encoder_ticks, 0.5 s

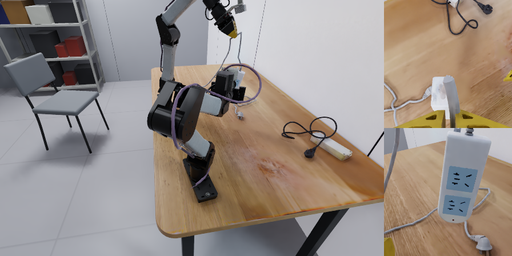R joints 43 52 21 23 -11 0, 219 -59 233, 58 81 -13, 81 -59 -3, 84. L joints -42 99 138 -86 0 -6, 280 59 421, 52 -46 -73, -61 -79 6, 5. Camera -176 -779 585, 25 78 -57, 95 -30 1
2541,2637,2285,2313,1925,2054,84,1573,3173,3620,1071,2046,1983,5

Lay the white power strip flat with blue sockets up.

2546,2918,2456,2346,1908,2155,84,1573,3173,3620,1068,2046,1983,0
